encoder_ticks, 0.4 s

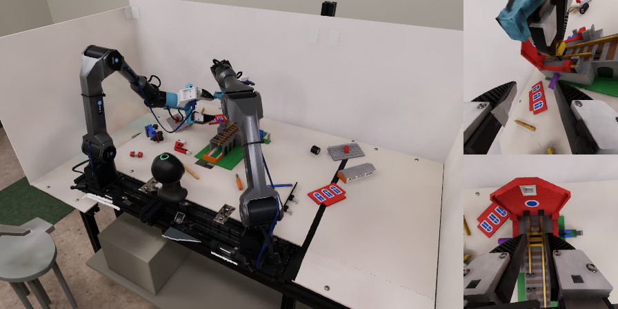R joints 41 130 -121 -22 66 50, 457 21 242, 48 -1 -88, -2 -100 0, 33. L joints -3 102 -43 56 -42 11, 440 142 249, 74 -57 -36, -64 -42 -64, 69. Camera -543 -509 840, 71 40 -57, 49 -87 0
2517,3524,677,1798,2796,2622,33,2014,3204,1553,2680,1570,2175,69

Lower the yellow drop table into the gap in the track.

2513,3524,695,1797,2774,2627,0,2014,3204,1553,2680,1570,2175,69
